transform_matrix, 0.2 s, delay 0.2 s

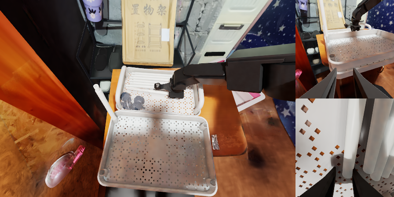R 586 -121 16, 15 -2 -99, 99 -7 15, 27. L 129 178 108, 91 -40 -10, -41 -91 -1, 29. Base. Camera 216 24 613, 50 -1 -86, 0 -100 1
right matrix: 0.073 0.985 0.154 0.586 0.997 -0.072 -0.015 -0.121 -0.004 0.155 -0.988 0.016; gripper: 0.027
left matrix: 0.089 -0.406 0.909 0.129 -0.046 -0.914 -0.404 0.178 0.995 -0.006 -0.100 0.108; gripper: 0.029
base: 0.000 0.000 0.000

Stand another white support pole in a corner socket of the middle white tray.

right matrix: 0.090 0.985 0.145 0.583 0.996 -0.090 -0.010 -0.125 0.003 0.145 -0.989 0.018
left matrix: 0.089 -0.406 0.910 0.129 -0.047 -0.914 -0.403 0.178 0.995 -0.007 -0.100 0.108; gripper: 0.030
